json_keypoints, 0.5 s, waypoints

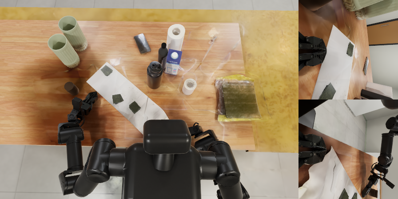R 137 4 10, -16 88 -45, 98 18 0, 0. L 423 413 10, 84 -31 -44, -35 -94 -1, 0. Camera 6 41 1210, 30 1 -95, 2 -100 -1
{"right": {"points": [156.3, -102.2, 63.5, 127.5, 1.8, 10.1, 147.2, 5.3, 10.0]}, "left": {"points": [322.2, 449.7, 63.5, 419.5, 403.2, 10.0, 426.6, 421.9, 10.3]}}

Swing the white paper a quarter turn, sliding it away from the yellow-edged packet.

{"right": {"points": [157.7, -81.8, 58.1, 129.6, 23.0, 5.8, 149.3, 26.3, 5.6]}, "left": {"points": [345.5, 446.1, 57.3, 444.4, 402.5, 4.1, 450.7, 421.5, 4.1]}}
